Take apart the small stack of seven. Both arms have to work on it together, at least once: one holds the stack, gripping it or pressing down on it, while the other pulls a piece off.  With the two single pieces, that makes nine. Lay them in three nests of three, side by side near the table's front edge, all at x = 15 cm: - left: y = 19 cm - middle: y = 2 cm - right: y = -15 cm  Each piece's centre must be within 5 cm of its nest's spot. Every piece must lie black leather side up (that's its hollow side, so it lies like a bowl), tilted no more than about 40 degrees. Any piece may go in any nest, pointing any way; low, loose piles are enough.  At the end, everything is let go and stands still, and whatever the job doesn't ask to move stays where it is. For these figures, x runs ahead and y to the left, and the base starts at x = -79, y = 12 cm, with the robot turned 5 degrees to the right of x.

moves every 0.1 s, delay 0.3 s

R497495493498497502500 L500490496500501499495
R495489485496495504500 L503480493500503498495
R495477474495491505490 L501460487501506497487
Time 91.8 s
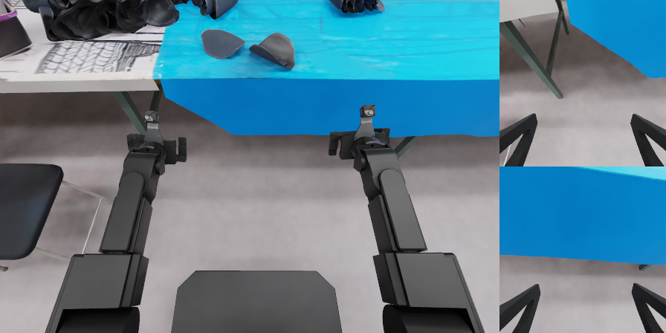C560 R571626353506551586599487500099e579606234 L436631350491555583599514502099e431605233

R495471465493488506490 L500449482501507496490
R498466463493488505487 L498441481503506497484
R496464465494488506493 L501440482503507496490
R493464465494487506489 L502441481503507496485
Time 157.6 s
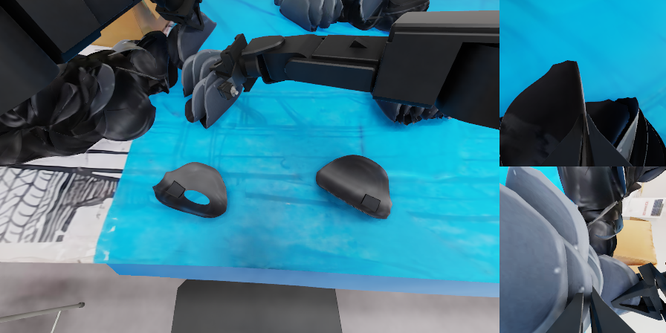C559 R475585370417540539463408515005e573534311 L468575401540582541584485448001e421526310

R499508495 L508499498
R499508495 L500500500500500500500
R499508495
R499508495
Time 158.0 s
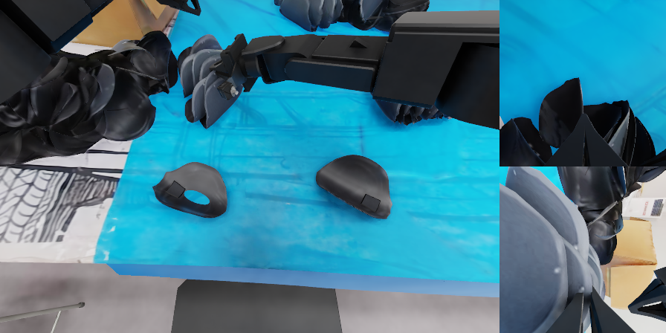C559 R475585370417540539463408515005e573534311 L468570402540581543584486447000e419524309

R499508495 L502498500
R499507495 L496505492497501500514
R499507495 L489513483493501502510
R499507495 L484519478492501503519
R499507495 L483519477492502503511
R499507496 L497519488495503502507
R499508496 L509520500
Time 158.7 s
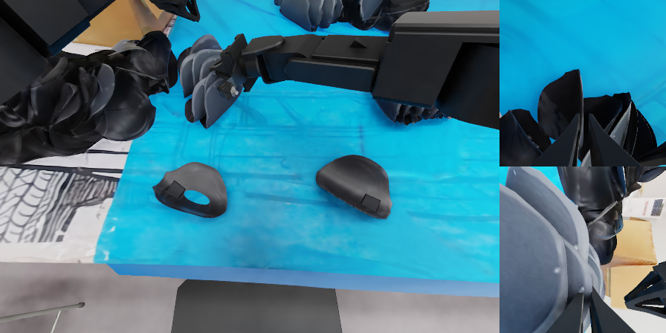C559 R475585370417540539463408515005e573534311 L464573399538585537584485448011e418525309

R499507496 L514522506
R499507495 L512524506
R499507495 L505521505
R499507495 L503518505
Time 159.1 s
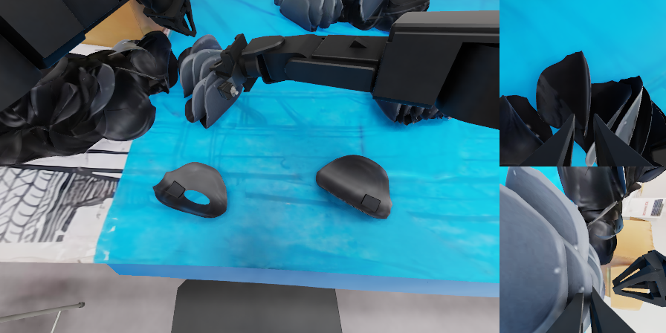C559 R475585370417540539463408515005e573534311 L464581396538587532583484447019e417528308

R499507495 L501511503
R499508495 L503511502
R499508496 L504510503
R499508496 L504512502
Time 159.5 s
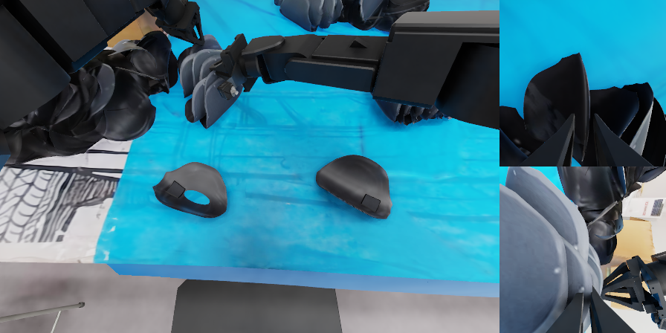C559 R475585370417540539463408515005e573534311 L465587398537587532583484447019e423530310

R499507495 L504509501
R498507494 L502508501
R499507495 L502508502
R499508495 L503510502
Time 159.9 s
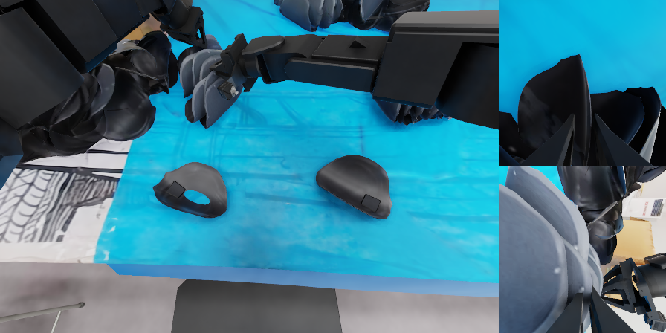C559 R475585370417540539463408515005e573534311 L467589399537587532583483448019e426530311

R499507495 L504510501
R499508495 L502509501
R499508496 L501505500
R499508496 L500503500
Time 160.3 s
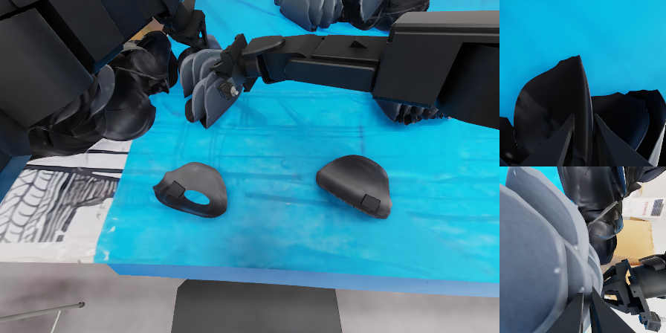C559 R475585370417540539463408515005e573534311 L468592400537587532583484447019e429531312

R499508495 L501502499
R498507494 L501502499
R498507494 L501502499500500500480
R499507495 L501502499500500500480
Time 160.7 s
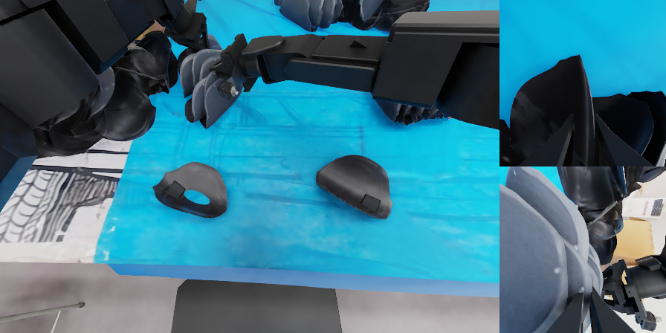C559 R475585370417540539463408515005e573534311 L468593400537587532584483448019e431531312

R499507496 L502502499500501500492
R499507496 L503501499
R499507495
R499507495
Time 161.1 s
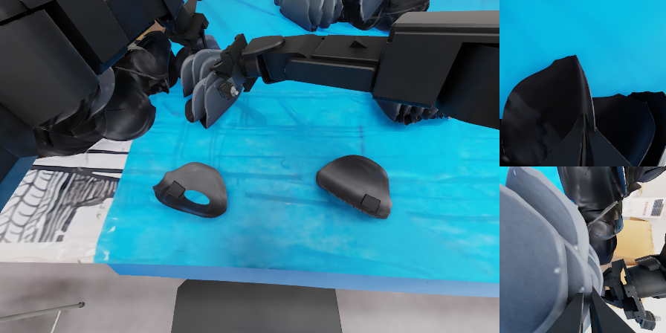C559 R475585370417540539463408515005e573534311 L468593400537587532584483448001e431531312

R499507495
R499508496
R499508495
R499507495
R499507495
R499508495
R499508495
R499508495
R499507495
R499507495
R499508496
R500508496
R499507495
R498507495
R499507496
R499508495 L502497500
R499507495 L503494500500500499498
R499507495 L503490501
R499507495 L503487501
R499507495 L502483502502503499498
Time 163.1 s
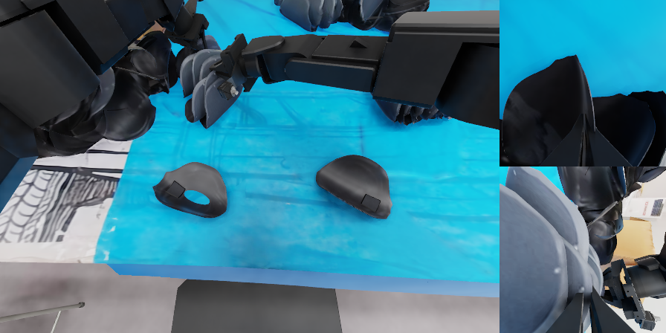C559 R475585370417540539463408515005e573534311 L468593400537587532584484448001e431531312

R499508496 L502479503503505498498
R499507496 L498474507506505498498
R499507495 L495467512508505499498
R498507494 L491461513508504500498
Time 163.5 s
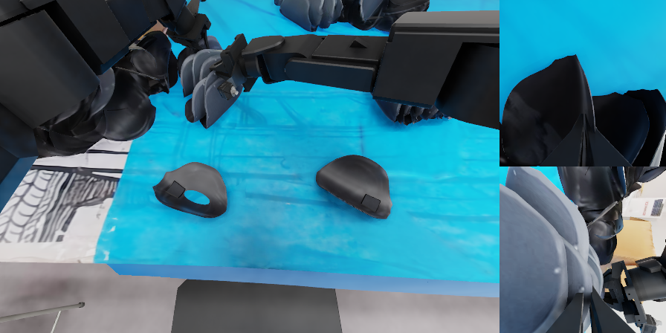C559 R475585370417540539463408515005e573534311 L470593398538588529581483444001e430531312

R499507495 L489459512507503500498
R499507495 L489457509504501500498
R499508495 L490454507503498500498
R499508496 L495446505503498499498
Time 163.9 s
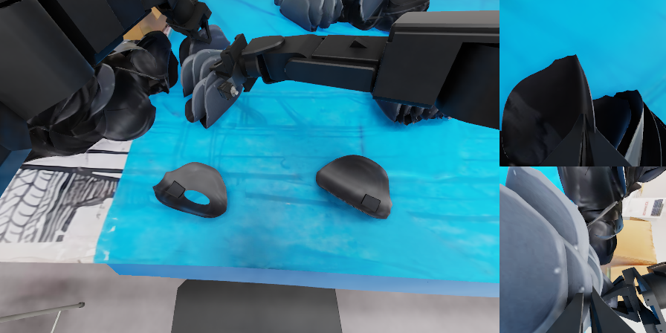C559 R475585370417540539463408515005e573534311 L471584400543584532575486435001e429527312

R499508496 L501440501503501499498
R499507495 L504454502504501498498
R498507494 L504471503504501498498e494495498
R499507495 L499487502
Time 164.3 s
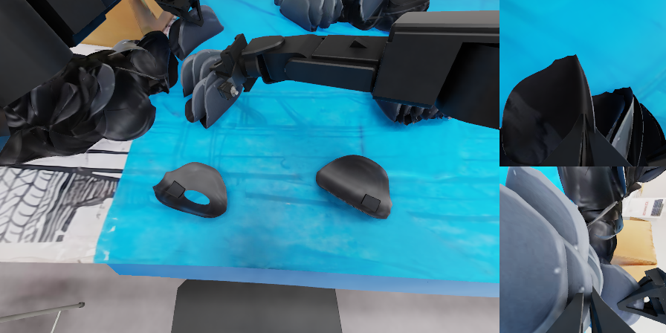C559 R475585370417540539463408515005e573534311 L468573400540586532577488437001e426522312

R499507495 L500490502501500497498
R499507495 L498495501
R499507496 L498495501
R499508496 L498495502
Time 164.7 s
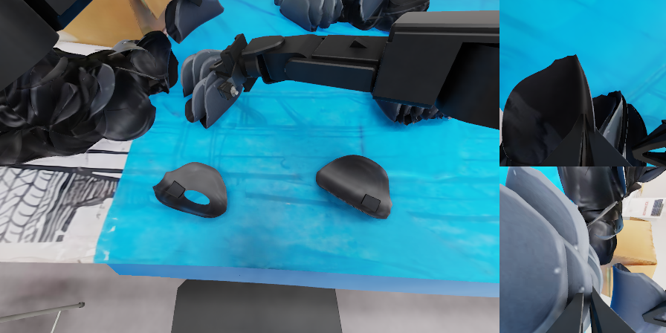C559 R475585370417540539463408515005e573534311 L469564401540585534576490436001e424520312

R499508496 L497495502
R499507495 L498495502
R498507494 L498495502
R498507495 L498495502
R499507495 L498495502
R499507495 L498495502
R499507495 L497496502
R499507496 L498497501
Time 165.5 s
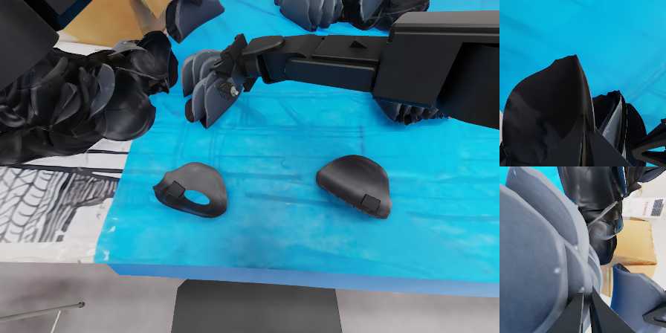C559 R475585370417540539463408515005e573534311 L469564401541585534575489435001e424520312

R499507496 L499497501
R499507495 L499497501
R499507495 L500496501
R499507495 L499497501
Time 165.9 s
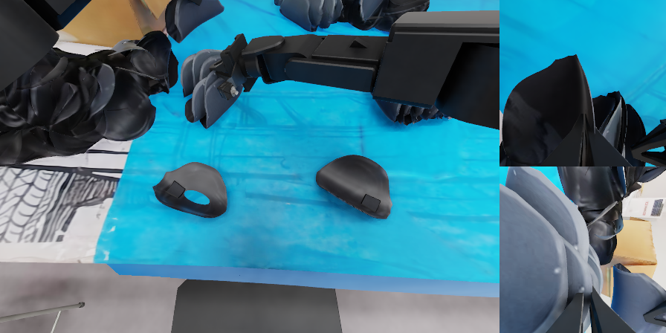C559 R475585370417540539463408515005e574534311 L469564401542584534576489436001e424520311

R499507496 L500496501
R499507496 L500496501
R499507495 L500496501
R499507495 L500497501
R499507495 L500497500
R499507495 L500498500
R499508495 L500497500
R501500495 L500497500
R503492494 L500497500
R510479492 L500497500
R516466490 L500497500
R518462497 L500496500
R525460501503500503500 L503495496501501500498
R532460500503500503500 L507494492502503500498
